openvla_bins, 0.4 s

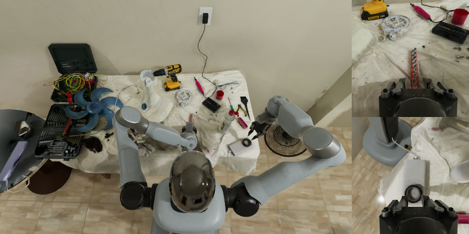R 449 124 1280, -20 60 77, -48 -75 46, 29. L 96 62 1422, 11 -24 96, 99 11 -9, 39. Camera 1273, -2 -51 -86

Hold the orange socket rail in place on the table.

128 128 128 128 128 128 70 128 127 131 127 128 128 22
